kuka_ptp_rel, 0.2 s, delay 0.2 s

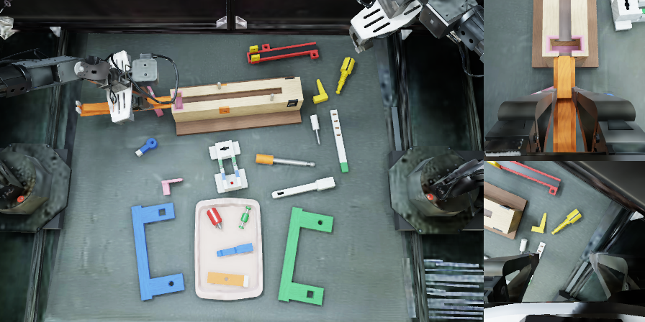R joints -58 -9 13 0 79 3, 274 -290 227, 10 4 -99, 51 -86 2, 61. L joints 44 -6 46 -35 30 65, 194 187 83, 6 -49 -87, -99 -11 0, 16. Camera -180 -17 993, 25 -1 -97, 1 -100 1

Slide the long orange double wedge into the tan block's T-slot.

L: PTP_REL {A1 -0.19, A2 0.19, A3 -0.26, A4 0.17, A5 -0.02, A6 -0.34}
L: GRIP(0.0)
